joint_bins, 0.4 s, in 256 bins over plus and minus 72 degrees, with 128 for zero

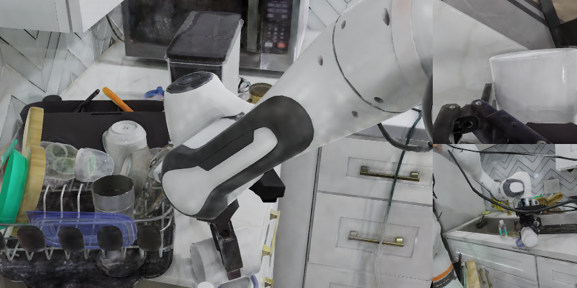R joints 7 -6 -8 -139 -12 130 -58, 454 -35 34, -7 -16 -98, -91 42 0, 87. Camera -69 412 689, 66 -53 -53, -63 -78 0

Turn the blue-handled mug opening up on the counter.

128 127 128 126 127 130 118 255
